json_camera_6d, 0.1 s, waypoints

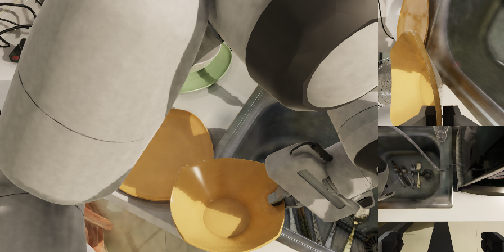R 448 66 458, 1 63 77, 86 39 -32, 78. L 156 132 776, -76 48 45, 65 51 56, 6. Camera 733, 1 -67 -74
{"right": {"position": [0.448, 0.066, 0.458], "rotation": [0.507, -0.669, 0.543, 0.862, 0.390, -0.324], "gripper": 0.078}, "left": {"position": [0.156, 0.132, 0.776], "rotation": [-0.041, -0.716, 0.697, 0.653, 0.509, 0.561], "gripper": 0.006}}

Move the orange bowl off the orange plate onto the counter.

{"right": {"position": [0.448, 0.066, 0.458], "rotation": [0.507, -0.669, 0.543, 0.862, 0.390, -0.324], "gripper": 0.078}, "left": {"position": [0.161, 0.144, 0.789], "rotation": [-0.059, -0.730, 0.681, 0.637, 0.498, 0.588], "gripper": 0.000}}
